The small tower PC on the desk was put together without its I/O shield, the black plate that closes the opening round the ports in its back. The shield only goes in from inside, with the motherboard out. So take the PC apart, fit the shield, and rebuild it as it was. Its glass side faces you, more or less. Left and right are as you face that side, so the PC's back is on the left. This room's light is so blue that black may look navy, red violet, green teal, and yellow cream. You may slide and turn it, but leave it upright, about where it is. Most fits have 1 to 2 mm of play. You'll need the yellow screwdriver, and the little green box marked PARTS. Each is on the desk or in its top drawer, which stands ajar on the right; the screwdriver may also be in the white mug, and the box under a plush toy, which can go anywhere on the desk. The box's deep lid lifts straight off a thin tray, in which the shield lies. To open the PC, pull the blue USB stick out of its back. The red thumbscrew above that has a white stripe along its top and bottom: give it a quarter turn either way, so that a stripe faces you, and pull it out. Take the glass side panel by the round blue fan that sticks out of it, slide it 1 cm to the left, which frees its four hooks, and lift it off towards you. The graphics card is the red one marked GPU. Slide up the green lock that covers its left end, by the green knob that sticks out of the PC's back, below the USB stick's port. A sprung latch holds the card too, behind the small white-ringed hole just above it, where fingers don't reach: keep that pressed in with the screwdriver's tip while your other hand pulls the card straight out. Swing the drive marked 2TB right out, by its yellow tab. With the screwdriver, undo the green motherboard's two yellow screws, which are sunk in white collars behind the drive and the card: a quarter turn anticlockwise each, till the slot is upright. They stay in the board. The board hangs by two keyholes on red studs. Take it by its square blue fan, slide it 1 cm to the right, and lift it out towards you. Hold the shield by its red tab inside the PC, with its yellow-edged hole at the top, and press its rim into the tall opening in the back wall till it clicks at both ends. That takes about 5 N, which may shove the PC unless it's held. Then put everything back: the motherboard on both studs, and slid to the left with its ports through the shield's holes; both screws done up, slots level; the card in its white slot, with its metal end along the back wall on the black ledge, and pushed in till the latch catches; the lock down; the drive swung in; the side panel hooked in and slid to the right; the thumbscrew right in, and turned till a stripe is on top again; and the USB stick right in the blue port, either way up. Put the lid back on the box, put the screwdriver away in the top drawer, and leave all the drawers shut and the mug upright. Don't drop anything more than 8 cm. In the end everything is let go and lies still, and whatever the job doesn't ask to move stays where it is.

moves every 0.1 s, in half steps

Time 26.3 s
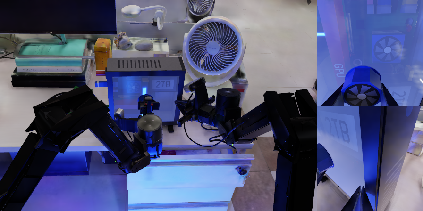C539 R520643430430522567569502572000 L500640427490498600501400498044

R512484517508510499500 L505500486
R512484517508510499500 L505500486
R512484517508510499500 L505500486
R512484517508510499500 L505500486
R512484517508510499500 L505500486
R512484517508506499500 L504500484498494498490
R510484519508500499500 L506500481498490498490
R510484519508496499500 L506500479498486498490
R508484519506494497500 L506500477498486498490
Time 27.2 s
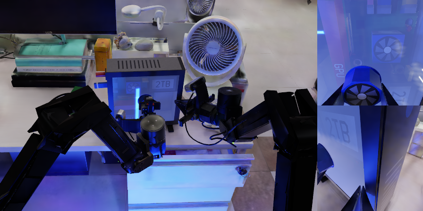C539 R520643431426522564566502575000 L500640426485498599501400499044

R508486517506494497500 L508500475498486500490
R508486517506494499500 L508502475498484500490
R508486517506496499500 L508502475498486500490
R505486516506498499500 L508500477498490500490
R507488515506502499500 L508502479
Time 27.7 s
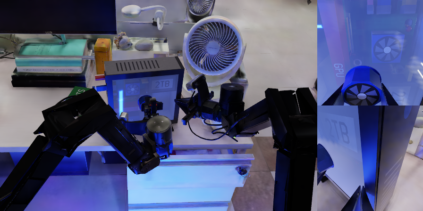C539 R520643431421522558560502580000 L500639425477498597500400498044

R507488513506506499500 L508502481
R507486513506506499500 L508502481
R507488513506506499500 L508500481
R507488513506506497500 L508502481
R507488513506506499500 L508502481
R507488513506506499500 L508502481
R507488513506506499500 L508500481
R524486498504506500500 L505500489
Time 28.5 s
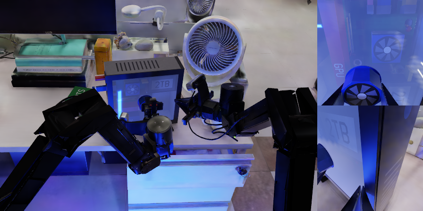C539 R521643432421522558559502580000 L500639425476498597500400498044

R539484482 L502500496500500500490
R543494468501498488500 L502500496500500500518
R521512450494482476500 L504498496500500500518
R501530446489476469500 L504500496500500500516
R493538450487476465500 L504504500
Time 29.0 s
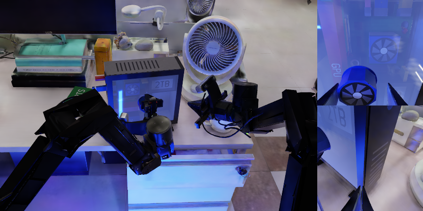C539 R531644428427535559560492580000 L500638425475497597499400497061

R492534457489476467500 L509508469496504504500
R492532459489478469500 L517510440497504506500
R489524465490482479500 L515504442498504504500
R489524465490482477500 L491490465501512514500
R491526463491480473500 L464484479504520526500
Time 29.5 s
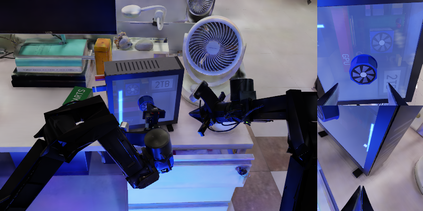C539 R533651423434556550549482585000 L500639414480496598506400497061

R492530457489478467514 L459478486507526533500
R492532457487478467508 L463476489507530533500
R494530456487478467520 L467478493507530535500
R494532456487480467515 L467482493507530535500
R494536456487480467519 L469486493507532535500
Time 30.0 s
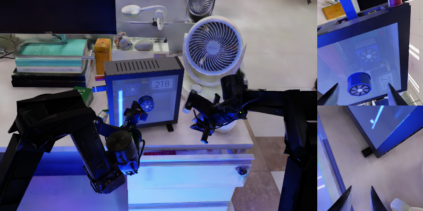C539 R535657417450577540533474591025 L489634412503489599530405488061

R494536456485480467511 L471486493507532533500
R496536456485482467506 L473488494507532533500
R494536456485482467500 L475492494507532533500
R494536456485482467500 L478494496507532535500
R496536456485482467500 L478494498507532535500
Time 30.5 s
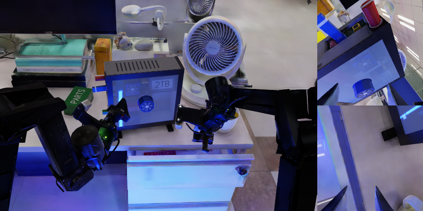C539 R537665412473591530515473595033 L480630411528485595548417473061

R498536456485482467500 L480498500507532535500
R498536458485482467500 L482504500505532536500
R498536458485484467500 L484508501505532536491
R498536456485484467500 L484508503505534536491
R495524464486488481500 L484512505503534536476
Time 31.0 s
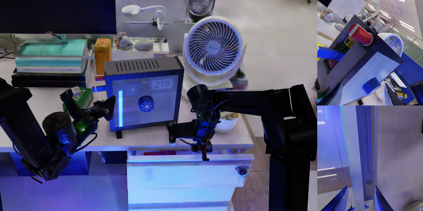C539 R540672406498597523497477597033 L473628413551488585560434455049

R492512475489494495500 L484512505503534536480
R488504481490496503500 L487514507503532536483
R488506481490496505500 L487512507503532536493
R488506479491496507500 L487514509503532534500
R488508479491498507500 L485516511503532534500
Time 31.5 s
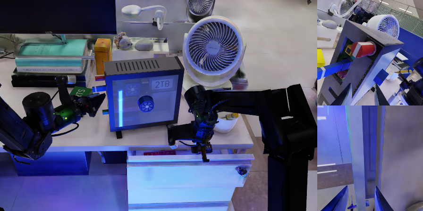C539 R540672405500598522496478598033 L467628417571499571563455436029

R488506483492498505500 L485516511501532534500
R493502491 L485514511501534534500
R495502494 L487516511501534532500
R498502496 L485520509501532532500
L485522509501532532500
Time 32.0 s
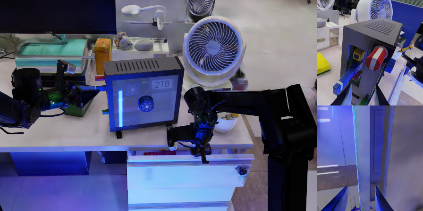C539 R539673403498598519495481598033 L462628423583514553555477420029

L483522508501532532500
L482522506501534530500
L480522504499534530500
L482522498498532526500
L483520492498528522500
